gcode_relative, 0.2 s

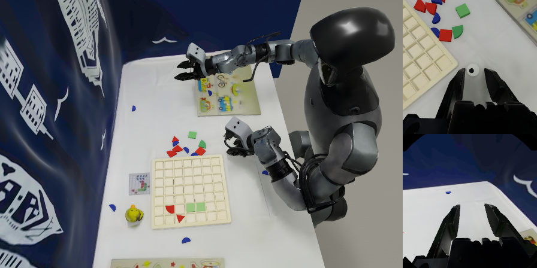R 391 -300 103, 91 -17 -37, -18 -98 0, 45. L 222 -44 20, 46 -37 -81, -62 -78 0, 35. Camera 334 471 854, -1 -56 -83, -100 3 0

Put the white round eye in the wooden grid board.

T1 G91 G1 X0.0 Y0.0 Z0.0 A0.0 B0.0 C0.0 S46.2
T2 G91 G1 X0.0 Y0.0 Z-3.9 A0.0 B0.0 C0.0 S35.3
